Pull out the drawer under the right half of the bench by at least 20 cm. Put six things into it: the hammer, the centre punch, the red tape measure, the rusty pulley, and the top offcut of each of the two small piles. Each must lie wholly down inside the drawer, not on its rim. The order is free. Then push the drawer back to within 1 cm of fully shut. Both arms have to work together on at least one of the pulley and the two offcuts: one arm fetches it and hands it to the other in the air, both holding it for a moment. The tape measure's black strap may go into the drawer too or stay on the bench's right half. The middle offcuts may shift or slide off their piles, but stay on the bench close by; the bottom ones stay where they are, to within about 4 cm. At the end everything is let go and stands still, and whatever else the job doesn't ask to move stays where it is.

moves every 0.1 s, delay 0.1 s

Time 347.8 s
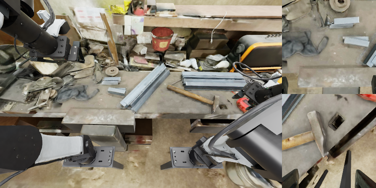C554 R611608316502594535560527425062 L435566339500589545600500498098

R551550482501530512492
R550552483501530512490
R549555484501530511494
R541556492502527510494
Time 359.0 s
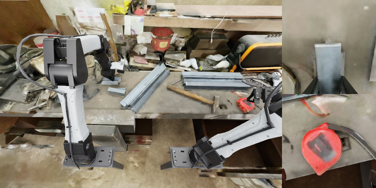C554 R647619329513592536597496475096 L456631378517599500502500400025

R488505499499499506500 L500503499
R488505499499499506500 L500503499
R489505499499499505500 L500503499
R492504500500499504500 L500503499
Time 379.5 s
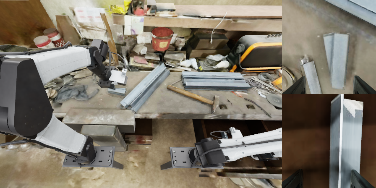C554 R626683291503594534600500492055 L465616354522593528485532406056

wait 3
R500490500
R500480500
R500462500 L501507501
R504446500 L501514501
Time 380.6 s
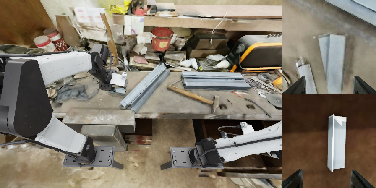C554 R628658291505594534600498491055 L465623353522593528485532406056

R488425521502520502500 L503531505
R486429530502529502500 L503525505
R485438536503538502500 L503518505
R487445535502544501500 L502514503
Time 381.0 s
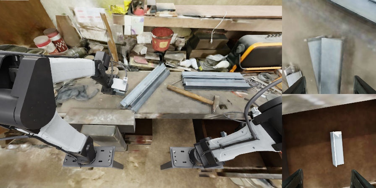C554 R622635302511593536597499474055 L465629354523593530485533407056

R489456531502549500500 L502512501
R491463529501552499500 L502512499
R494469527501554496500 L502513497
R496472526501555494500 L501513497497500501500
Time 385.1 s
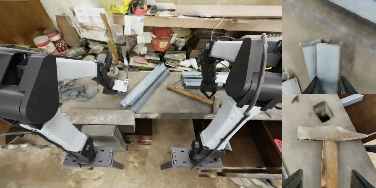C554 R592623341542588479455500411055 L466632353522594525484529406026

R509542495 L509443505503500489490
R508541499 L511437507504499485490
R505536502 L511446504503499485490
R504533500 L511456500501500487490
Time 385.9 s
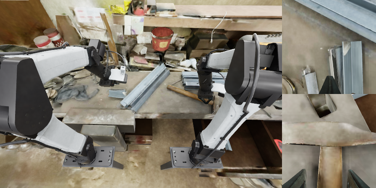C554 R594635341542589482456503410048 L469615353536590525489531406000

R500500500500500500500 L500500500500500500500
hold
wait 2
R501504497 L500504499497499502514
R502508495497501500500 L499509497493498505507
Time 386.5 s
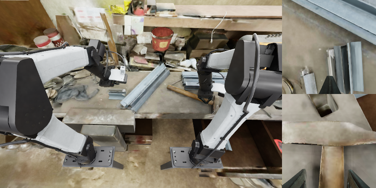C554 R594635341542589483456504410048 L469615353537590525489531406003

R502511493496501501500 L497517494487496509506
R502514491495501501500 L496523493482495512500
R502514491495501501494 L495524492481494514507
R501512493496501500494 L493523491481493515506
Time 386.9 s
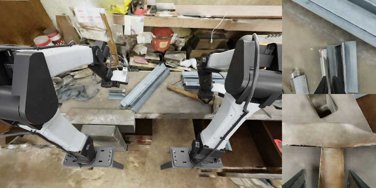C554 R595636340542589481455502411045 L469621352529595513489517402010

R501510494497501500490 L493518490484494513506
R501509495498501500493 L493514491486495511500
R501509495498501500467 L493508493490496508500
R501509495498501500470 L495504495494497506500
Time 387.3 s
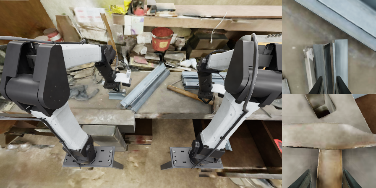C554 R595636339541589480455501411028 L468626350520598501493502400016

R501508498499500500479 L496502496496498505500
R501508498499500500479 L497501497498499504500
R501508498499500500479 L498501498498500503500
R501508498 L498501499498500503500
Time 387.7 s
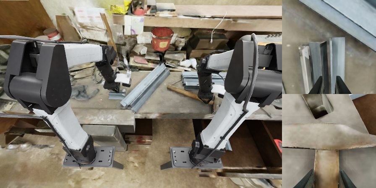C554 R595636339541589480455501411028 L468626350518598500494501400016

R501508498
R501508498
R501508498
R501508498
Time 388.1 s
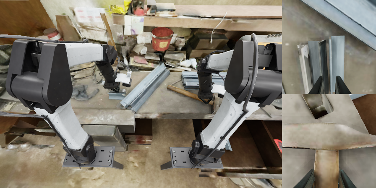C554 R595636339541589480455501411028 L467626350516599498494499400016

R501508498
R501508498
R501508498
R501508498
R501508498
R501508498
R501508498
R501508498
R501508498499500500514 L501507499
R501508498499500500512 L501514498
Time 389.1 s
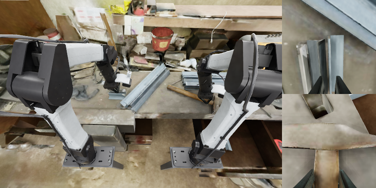C554 R595636339541589480455501411029 L467626350516599498494499400016

R501508498499500500510 L501519498
R501504499 L500522497
L500522498
L500520499
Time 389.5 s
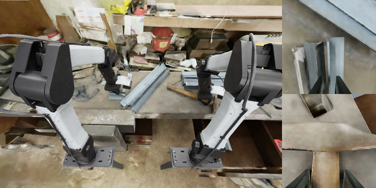C554 R595638339541589479455500411040 L468631349516599498494499400016

R501503498 L500514499
R501507498498500500500 L500510499
R501507498 L500506499
R500505499 L500506498
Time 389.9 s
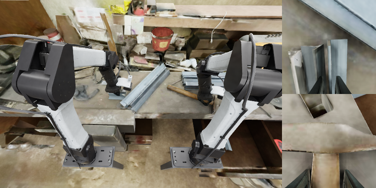C554 R595639339542588479455500411040 L468633350516599498494499400016

R499505499 L500505498
R499505499 L500505498
R499505499499501501466 L500504498500500500484
R499505499499501501466 L500503498500500500484
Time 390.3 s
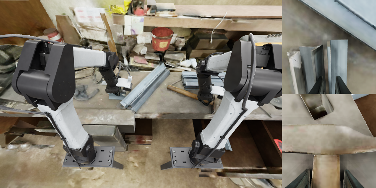C554 R596639339543588479455500411028 L468634349516599498494499400004

R498505499500501501479
R498505499500501501479
R498505499500501501479
R498505499
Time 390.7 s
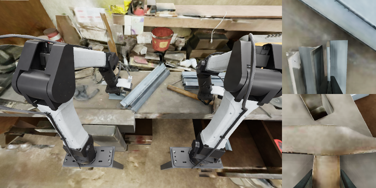C554 R596639339543588479455500411028 L468634349516599498495499400003

R498505499
R498505499
R498505499
R498505499
R498505499
R498505499
R498505499
R498505499
R498505499
R498505499
R498505499
R498505499
R498505499
R498496499 L500492499
R498488499 L499483498
R504472497 L500468498500501499498
R510456495 L500454497
R526442486499499501490 L507434501501501490498
R541429479500497498490 L514421502502501482498
R553436465502492497490 L538427495499499481498
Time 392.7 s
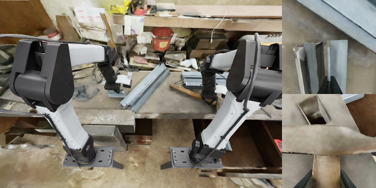C554 R601633336537589475453495412028 L469623350520598498494499400003

R558448455503487496490 L557440487496497484498
R558465447501483495490 L575460480487489486498
R558478448501480495490 L584473478480482487498
R561481456502478494490 L583484483473473487498
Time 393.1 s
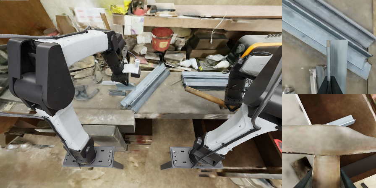C554 R620627313534591475459491409028 L493610348534594492499492400003

R566479463505477492490 L580492487468467488498
R570476467507477490490 L580492487466465488498
R573474468508476488490 L582488488466464488498
R574474468508476487490 L585484490467464487498
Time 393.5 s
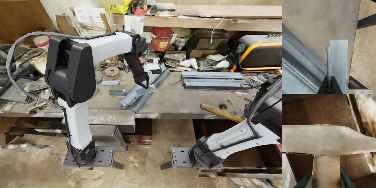C554 R635630297532593480470490405028 L514613344543587478523465409003

R576474468507476487490 L587483492467464486498
R575486470506477487490 L587483494468465485498
R577496473505477486490 L587482496468466485498
R569513484505480484490 L581481499471469485498
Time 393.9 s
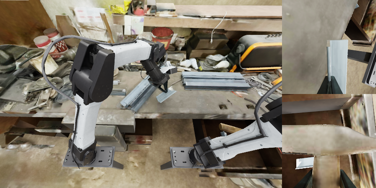C554 R649636280529595488484493402028 L538615339558576470547439436003

R562523493505483482490 L576478503475472485498
R553532503505488480490 L564476506480477486498
R544539509505491480490 L555476507484481487498
R540540509504494480490 L538477508490488489498
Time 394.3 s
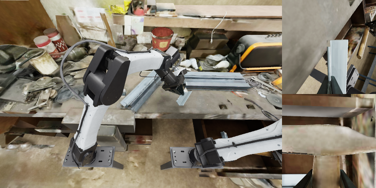C554 R654657275528596493494495400028 L557616337570565471555425464003

R543537508504496479490 L524478508495493490498
R548526509504497477490 L515478509498497491498
R551517509504497477490 L511479507500499492498
R549508508504498477490 L509480506501500493498
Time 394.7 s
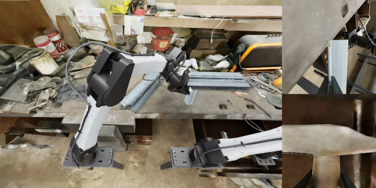C554 R652679275527596494496495400028 L561615338573562472556422472003

R546505507504498478490 L508481506501501493498
R536498506504499479490 L507482506502501493498
R522500505503499482490 L506486504502501495498
R511499504502499486490 L503493502
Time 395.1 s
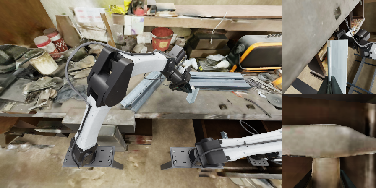C554 R654685275537593496497497400028 L564611339576558472551419471003

R505501504502499489490 L501497501
R506500504502499492490
R506500504501499494490
R506500504501499496524
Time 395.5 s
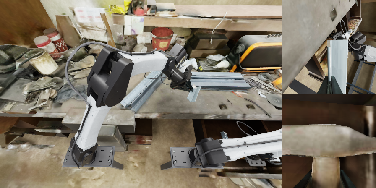C554 R654685275543590497496498400028 L564610339577558472550419471003

R506501504501499497524
R505501504501499497520
R503501505
R502501505
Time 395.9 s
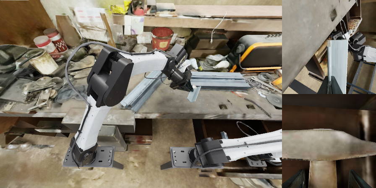C554 R656685275546589496495498400051 L564610339577558472550419471003

R501501505
R500501504
R500501504
R500501504
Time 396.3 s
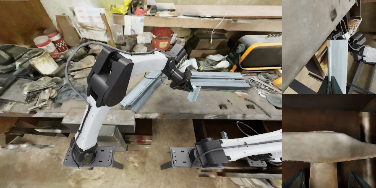C554 R656685275546589496495498400051 L564610339577558472551419471003

R500501503
R500501503
R500501503
R500501503
R500501503
R500501503
R500501503
R500501503
R500501503
R500501503
R500491503
R500480503
R499461503
R500443503
R508420503501499497500
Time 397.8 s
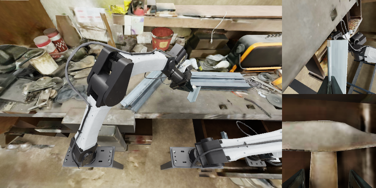C554 R652681275541591496496498400051 L564610339577558472551419471003

R514407504501499495500
R499408506502496498500
R484414509503493502500
R463428517505485506500
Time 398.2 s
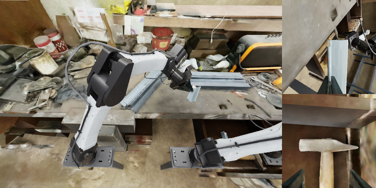C554 R655654276546589498498499400051 L564610339577558472551419471003

R447439523507479508500
R433450529509474510507
R423459533510470512507
R421462535510468512506
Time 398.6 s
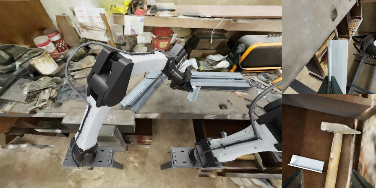C554 R639637282537592513518507402058 L564610339577558472551419471003

R421462536511467511500
R420462535512466511505
R418462534512466512500
R416462534512466512505
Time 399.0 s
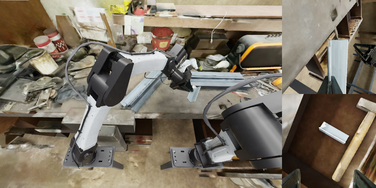C554 R618627291520593531547519414063 L564610339577558472551419471003

R416460534513466512500
R419456533514468511500
R421454532514469510500
R422454534514473510505
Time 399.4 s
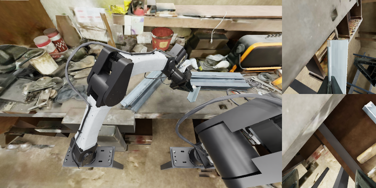C554 R594617301496590542570533437066 L564610339577558472551419471003

R422454534514477511505
R428458539514489512500
R435461544513500514500
R449479546511508513500
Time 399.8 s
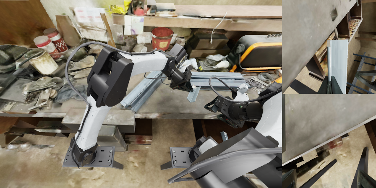C554 R568607314472584546579547461070 L564610339577558472551419471003

R465495548509513511500
R482510544508514507500
R492517540507513503500
R501512535509512499500
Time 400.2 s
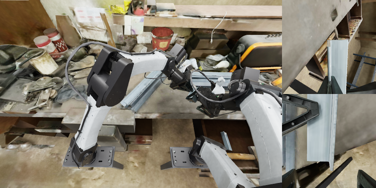C554 R557613324467582547572554456070 L564610339577558472551419471003

R503506531510509497500
R506497524510507497484
R506489518510505497484
R506488513509503497491
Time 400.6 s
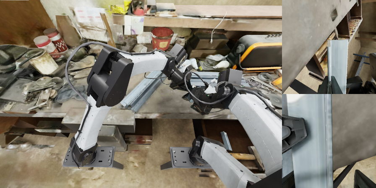C554 R557617328469581550569555453055 L564610339577558472551419471003

R504489509508502497500
R503489508508501497500
R503490507507501497500
R502491505506501498482
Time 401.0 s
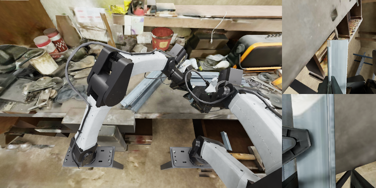C554 R558616330471580552569555454055 L564610339577558472551419471003

R501493503504501498482
R500497501502500499490
hold
hold
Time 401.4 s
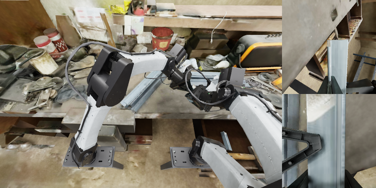C554 R558614330472578556570556456037 L564610339577558472551419471003

hold
R500500500500500500470
R500500500500500500470
R501501499500500500477
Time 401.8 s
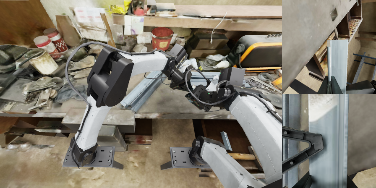C554 R558614331472578556570557456030 L564610339577558472551419471003

R501500499500500500477
R501500499500500500477
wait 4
L500500500500500500540
L499500500500500500540
L499500500500500500530
R500498502 L499501500500500500505
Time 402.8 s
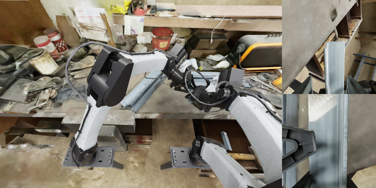C554 R558615330472579555570556456030 L564610339577558472551419471044

R500497502
R500497502
R500497502
R500498502
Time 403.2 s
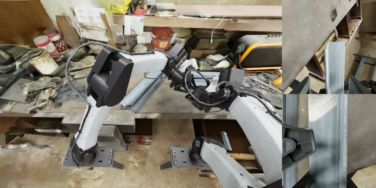C554 R558614330472579555570556456030 L564610339577558472551419471046

R500498502 L492496502
R500498502 L485490504
R500498502 L471481509
R499498502 L459471510499500501500
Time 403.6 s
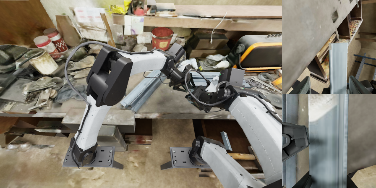C554 R558614330472579555570556456030 L561611342577559473552419471046

R508498500499499498490 L444468516503496506507
R516497497498497496490 L435466520507493510507
R531497492496494492490 L428476524512488516512
R540497487494490489490 L424491527514484523508
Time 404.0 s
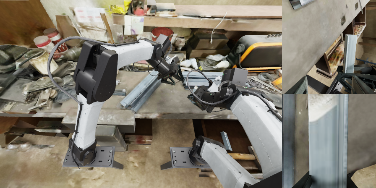C554 R564614330476580555572553454030 L543602351575564483559424472056

R550501478493486487490 L421505528515480528513
R555504470491482485490 L419512530514478531509
R556508463491479485490 L417514532515477532513
R554511460491477486490 L416511535516476532508
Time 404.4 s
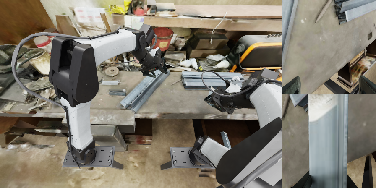C554 R586614324486586548581538455030 L520604362557582508581445477072

R554514457492476486490 L415508535517476532513
R553516456492477487490 L415505536517476532509
R552517456493477487490 L415505537517476531512
R552517457494478487490 L415504539518476530508
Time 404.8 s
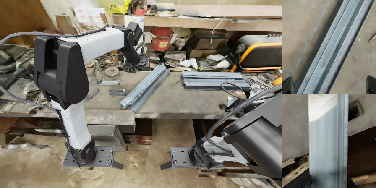C554 R607619311493591541591523465030 L496608373528591530596473493088

R553518458494478488490 L416509539516476526509
R556518459494479488490 L418511540514477523505
R555525462495480488490 L425515538511478517500
R553533464495482489490 L432523536508479513500
